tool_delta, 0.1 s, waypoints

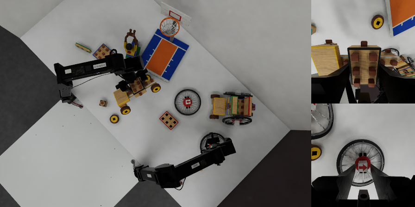R 328 1184 -116, 24 97 5, 17 1 -99, 41. L -92 1053 198, 28 90 -33, 87 -9 48, 63. Camera 1233, 0 99 11, 100 0 0

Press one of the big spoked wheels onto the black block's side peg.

R501500501500501499459 L500501499500499500459
